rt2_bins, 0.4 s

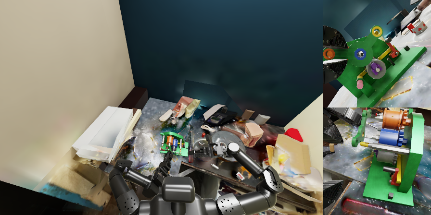R 392 -175 149, 17 68 -71, 6 -72 -69, 69. L 410 3 150, 91 -36 -20, 11 69 -71, 19. Camera -75 76 1192, 70 -1 -71, -2 -100 0

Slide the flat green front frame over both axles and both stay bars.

0 128 128 128 128 128 128 86 129 127 127 128 130 129 255
